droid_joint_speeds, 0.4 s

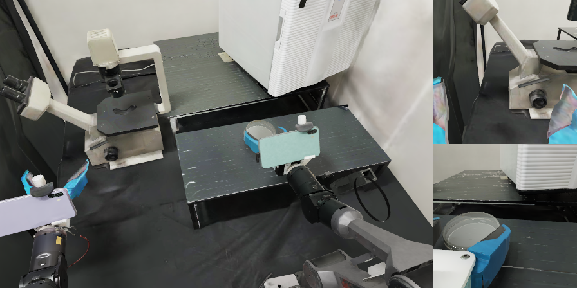R joints 4 59 -15 4 -28 134, 386 -278 178, 98 -8 -19, -8 -100 0, 91. L joints 10 63 -19 9 -36 132, 424 283 202, 100 -3 -8, -3 -100 1, 109. Camera -115 31 776, 63 -20 -75, -31 -95 -1

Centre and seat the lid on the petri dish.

[-0.03, 0.15, -0.04, -0.07, -0.11, 0.06, 0.34, 0.03, 0.00, 0.00, 0.07, 0.00, -0.06, 0.20]
